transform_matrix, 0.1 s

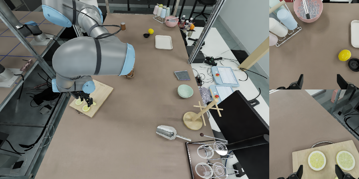R -7 -649 70, -20 -31 -93, -83 56 -1, 84. L 506 774 270, 15 2 -99, 3 -100 -1, 87. Camera 413 -1070 914, -3 57 -82, 100 6 1
right matrix: -0.530 -0.825 -0.197 -0.007 -0.764 0.565 -0.311 -0.649 0.368 -0.014 -0.930 0.070; gripper: 0.084
left matrix: 0.988 0.029 0.149 0.506 0.027 -1.000 0.016 0.774 0.149 -0.012 -0.989 0.270; gripper: 0.087

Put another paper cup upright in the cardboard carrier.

right matrix: -0.540 -0.815 -0.211 -0.007 -0.755 0.580 -0.306 -0.657 0.372 -0.006 -0.928 0.069
